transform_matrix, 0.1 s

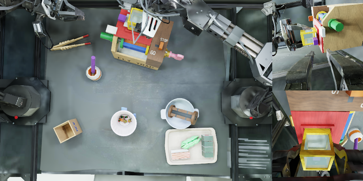R 276 -11 209, 10 43 -90, -97 26 1, 51. L 298 191 203, -28 -95 -15, 8 13 -99, 21. Camera -8 -1 910, 6 0 -100, 1 -100 0
right matrix: -0.238 -0.966 0.104 0.276 -0.865 0.259 0.430 -0.011 -0.443 0.013 -0.897 0.209; gripper: 0.051
left matrix: -0.958 0.077 -0.276 0.298 0.284 0.130 -0.950 0.191 -0.037 -0.989 -0.146 0.203; gripper: 0.021

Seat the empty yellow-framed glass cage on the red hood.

right matrix: -0.236 -0.966 0.103 0.275 -0.865 0.258 0.431 -0.010 -0.443 0.013 -0.896 0.204; gripper: 0.040
left matrix: -0.958 0.077 -0.276 0.298 0.284 0.129 -0.950 0.191 -0.037 -0.989 -0.146 0.203
